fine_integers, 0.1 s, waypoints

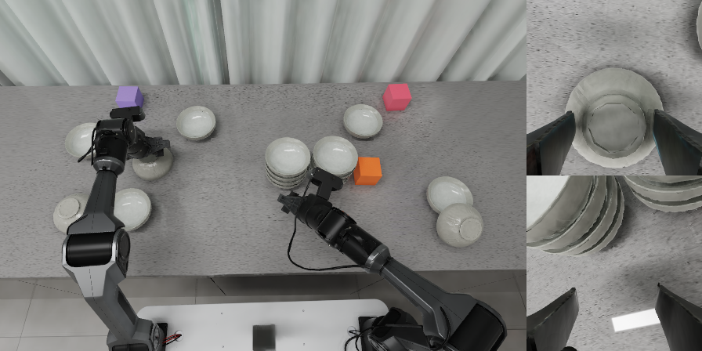R 299 -102 74, 55 16 -82, -28 -89 -36, 66. L 473 315 59, 35 3 -94, 10 -100 0, 67. Camera 0 5 850, 44 -2 -90, -3 -100 0
29887,-10168,7361,-27083,5456,-7665,6566,47312,31513,5916,-30713,-1496,-5574,6696

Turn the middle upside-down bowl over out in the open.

26685,-9939,7875,-24209,10981,-3179,6581,47506,31450,5625,-30689,-1481,-5618,6733
